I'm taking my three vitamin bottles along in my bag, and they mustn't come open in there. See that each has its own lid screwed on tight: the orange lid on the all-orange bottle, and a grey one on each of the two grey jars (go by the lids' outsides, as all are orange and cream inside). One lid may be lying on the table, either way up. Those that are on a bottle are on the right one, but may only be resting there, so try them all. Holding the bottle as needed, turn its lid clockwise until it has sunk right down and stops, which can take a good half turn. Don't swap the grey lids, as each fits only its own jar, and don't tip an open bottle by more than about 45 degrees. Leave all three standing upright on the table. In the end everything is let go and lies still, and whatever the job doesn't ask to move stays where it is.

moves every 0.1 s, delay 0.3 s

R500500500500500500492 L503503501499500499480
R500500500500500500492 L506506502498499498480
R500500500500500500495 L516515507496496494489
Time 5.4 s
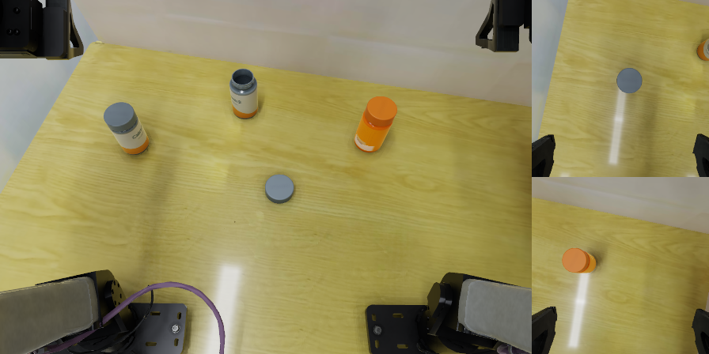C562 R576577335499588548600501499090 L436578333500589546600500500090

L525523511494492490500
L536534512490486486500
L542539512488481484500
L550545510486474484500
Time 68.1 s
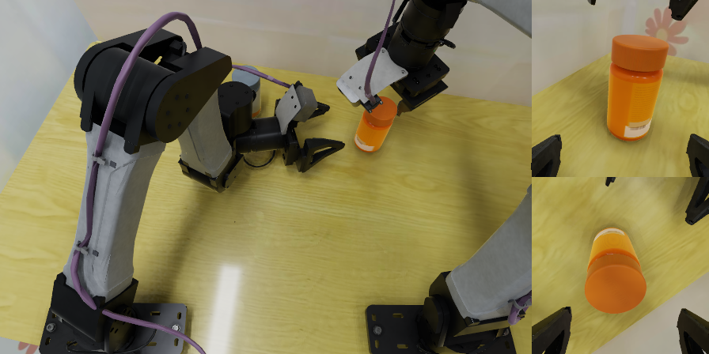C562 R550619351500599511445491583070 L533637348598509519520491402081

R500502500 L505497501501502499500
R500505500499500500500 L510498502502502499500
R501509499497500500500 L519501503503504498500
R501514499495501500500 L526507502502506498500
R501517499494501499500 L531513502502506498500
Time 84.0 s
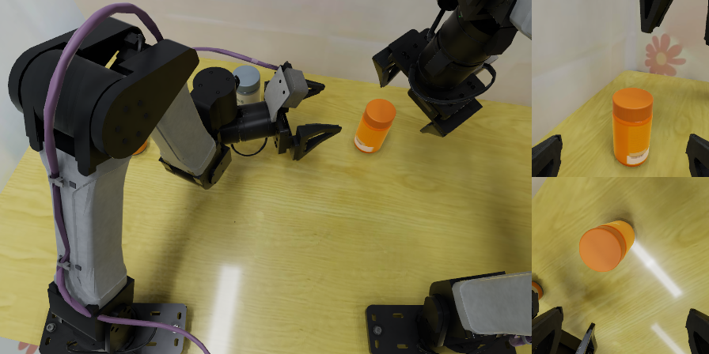C562 R552609335493597522559522422081 L528622347597503523523500403080

R502496500 L499499498
R502496500 L499499498
R501496500 L499499498
R501496500 L499499498
R501496500
R501496500
R501496500
R501496500
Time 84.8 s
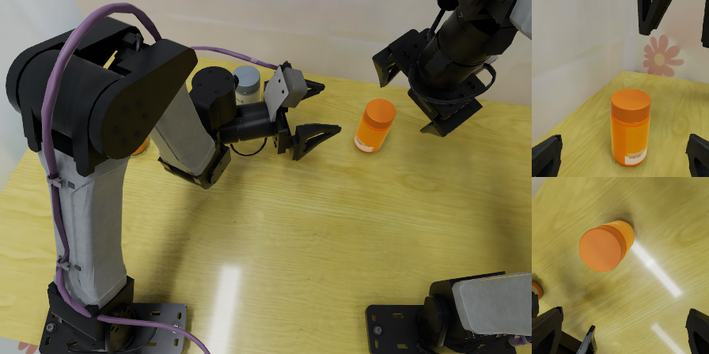C562 R552609335493597522559522422081 L528621346598502522522500402080

R501496500
R501496500
R502496500
R501498501
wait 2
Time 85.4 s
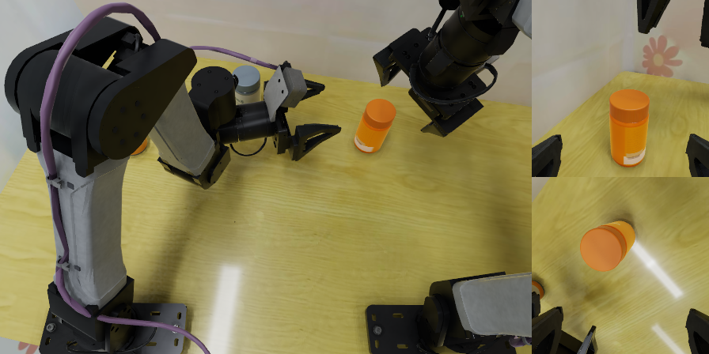C562 R552608335493597523559523422081 L528621346598502521521499402080

hold
hold
hold
hold
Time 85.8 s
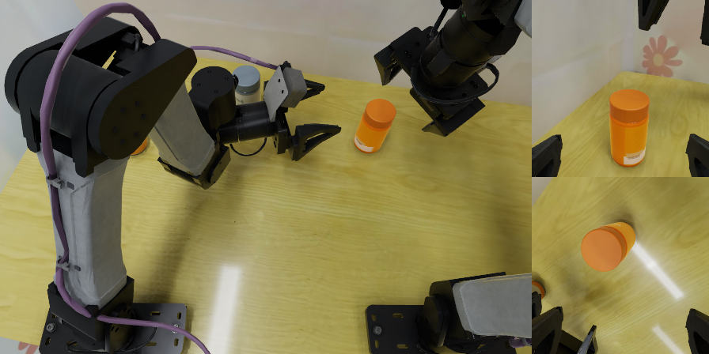C562 R552608335493597523559523422081 L528621346598502521521499402080

hold
hold
hold
hold
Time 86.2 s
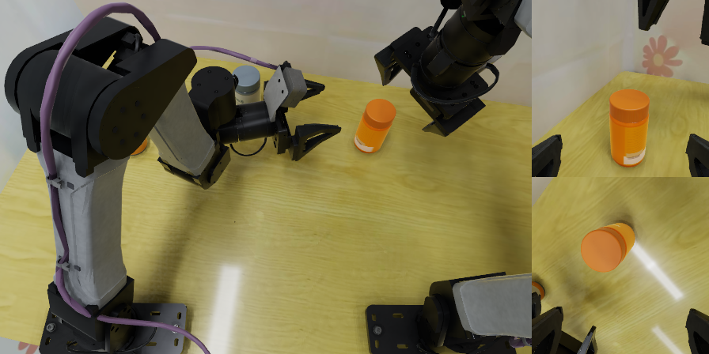C562 R552608335494597523559523422081 L528621346598502521521499402080

done
